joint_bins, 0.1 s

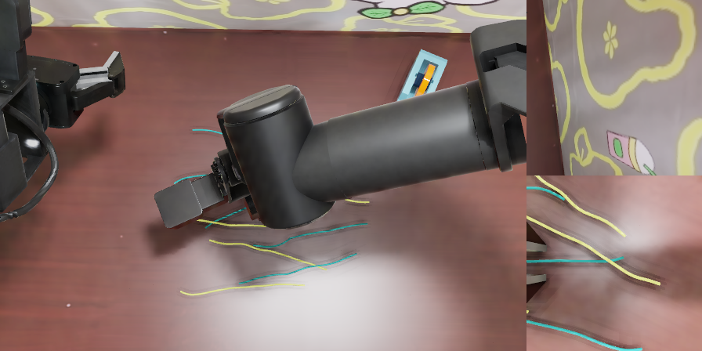R joints -79 -11 116 -100 -32 60 32, 335 7 13, 1 1 -100, 91 42 1, 21. L joints -1 13 5 -142 26 83 8, 462 223 218, 81 -12 -58, -15 -99 0, 107. Camera 135 3 842, 27 0 -96, 2 -100 1

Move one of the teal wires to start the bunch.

128 129 128 129 128 129 129 0 128 128 128 128 128 128 128 255
